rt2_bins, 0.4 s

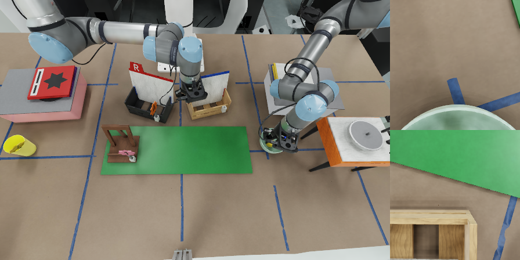R 369 40 89, -3 0 -100, 24 -97 0, 7. L 568 414 27, 0 0 -100, -35 -94 0, 37. Camera 853 14 801, -42 6 -91, 5 100 4

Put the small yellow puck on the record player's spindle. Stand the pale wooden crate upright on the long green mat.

0 177 143 137 127 128 113 254 131 143 184 128 128 128 255
